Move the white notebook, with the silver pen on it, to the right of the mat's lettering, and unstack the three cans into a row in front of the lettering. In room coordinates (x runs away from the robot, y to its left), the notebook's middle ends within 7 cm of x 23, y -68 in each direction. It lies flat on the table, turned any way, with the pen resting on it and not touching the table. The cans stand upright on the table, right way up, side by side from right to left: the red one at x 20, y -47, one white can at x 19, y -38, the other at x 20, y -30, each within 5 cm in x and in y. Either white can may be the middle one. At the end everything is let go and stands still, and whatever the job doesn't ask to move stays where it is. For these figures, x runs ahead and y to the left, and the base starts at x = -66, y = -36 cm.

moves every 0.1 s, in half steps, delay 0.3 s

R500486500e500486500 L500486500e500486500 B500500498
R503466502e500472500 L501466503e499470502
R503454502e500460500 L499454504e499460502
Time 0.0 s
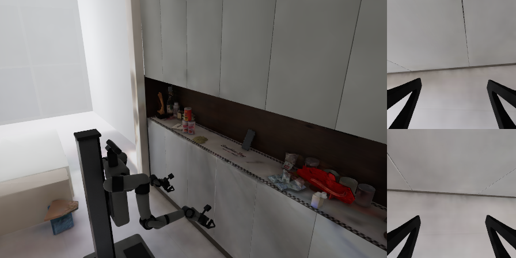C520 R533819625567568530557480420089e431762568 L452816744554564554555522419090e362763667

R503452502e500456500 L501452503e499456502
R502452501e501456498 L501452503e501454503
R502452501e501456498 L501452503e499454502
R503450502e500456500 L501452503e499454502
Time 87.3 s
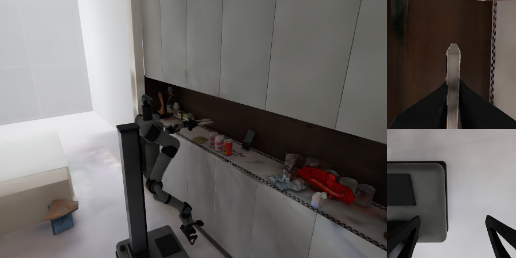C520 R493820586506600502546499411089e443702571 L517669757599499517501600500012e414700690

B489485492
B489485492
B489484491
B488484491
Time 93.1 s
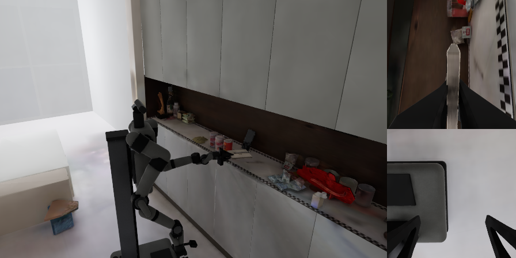C520 R481820545506600501535499406089e429702536 L570690639600501500499600499012e435700636

L497522501
L497512503
hold
L499496504
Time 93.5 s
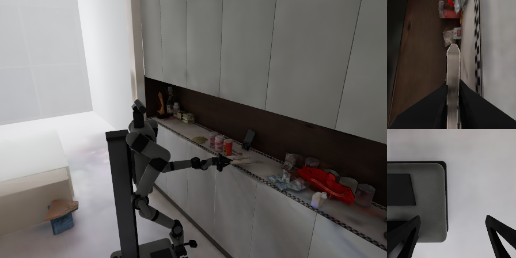C520 R481820545506600501535499406089e429702536 L570699639600501500499600499012e434700636

L499498504
L499496504
hold
hold
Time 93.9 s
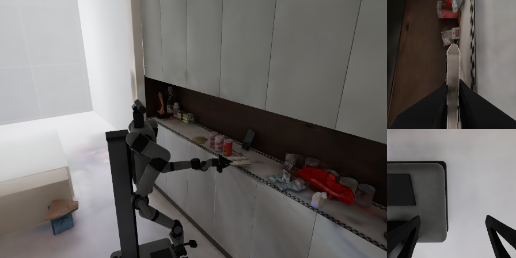C520 R481820545506600501535499406089e429702536 L570699639600501500499600499012e434700636

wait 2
L503504503
L507508505501502498490
L509506503
L510500502
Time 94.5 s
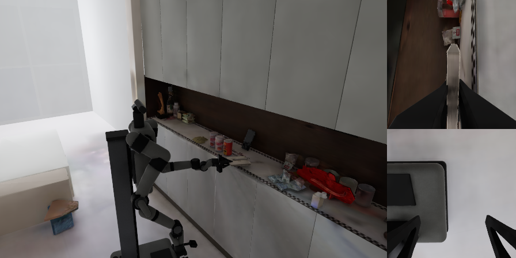C520 R481820545506600501535499406089e429702536 L569699640600500501500600499012e434700636

L510498497
L510500497
L508502496
L506504496
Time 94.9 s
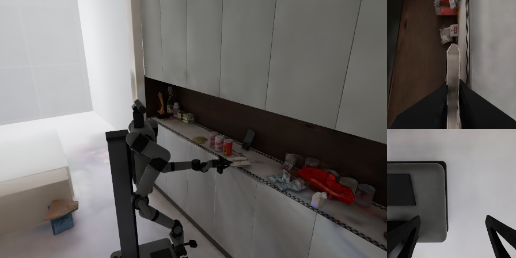C520 R481820545506600501535499406089e429702536 L571702642600500502500600500012e435700636

L506502496
L507500494
L505498493
L504496495
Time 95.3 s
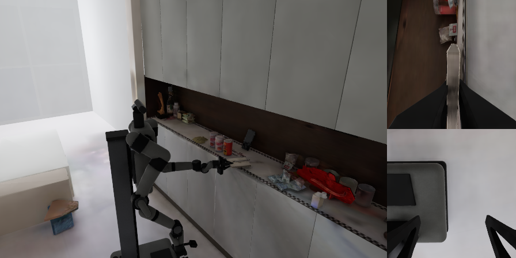C520 R481820545506600501535499406089e429702536 L571705642600500502500600500012e436699637

L504498495
L505496493
L503496493
L503496493
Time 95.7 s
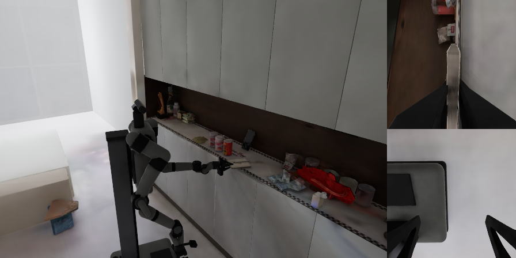C520 R481820545506600501535499406089e429702536 L571706642600500501500600500012e437699637

L502498494
L502500494
L504502495
L504502495
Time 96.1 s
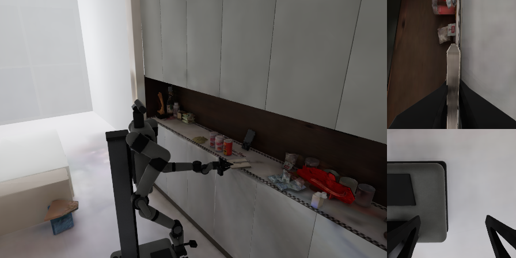C520 R481820545506600501535499406089e429702536 L571706642600499501501600500012e437699637

L500500500500500500490
L500500500
hold
hold
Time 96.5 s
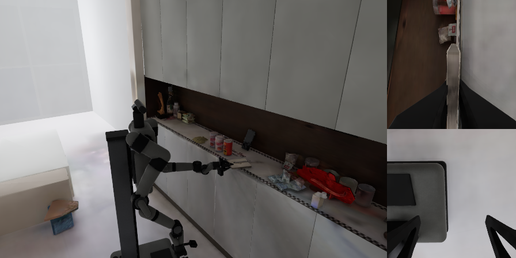C520 R481820545506600501535499406089e429702536 L572706642600499501501600500012e437699637

hold
hold
L501500498500500500514
L501500498500500500505
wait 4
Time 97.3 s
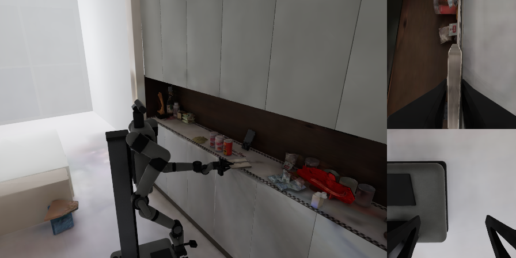C520 R481820545506600501535499406089e429702536 L572706642600498502502600500016e438699637

hold
L500500500499500502515
L500500500500500500515
L500498500500500500509
hold
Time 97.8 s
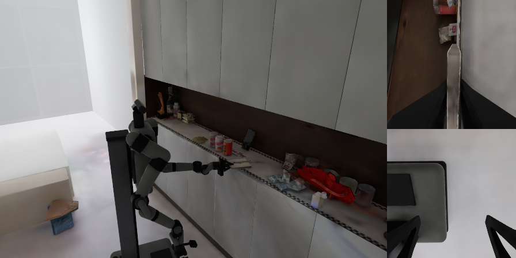C520 R481820545506600501535499406089e429702536 L572706642600498502502600500022e438699637

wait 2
L496498500499500504500
L492498499500500506500
L485494499500502513500
L476502495499502519500
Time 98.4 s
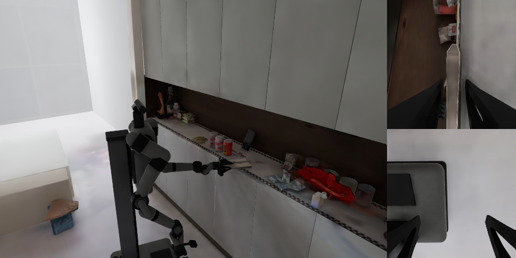C520 R481820545506600501535499406089e429702536 L572706642600499502501600500030e437699637

L470502495500502523500
L471502491500504523500
L472500494498504523500
L473500492499504521500
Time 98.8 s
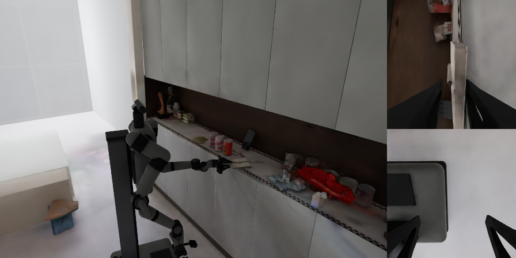C520 R481820545506600501535499406089e429702536 L569705643599511502489599500030e433700637

L478500490499502515500
L484502492498502510500
L491502495500502506470
L495498496499502502470
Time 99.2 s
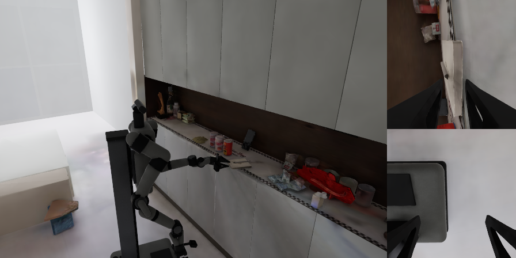C520 R481820545506600501535499406089e429702536 L564705643597524501476597500030e428702637

L498498495499502502484
L498498495
L500498496
L500498496
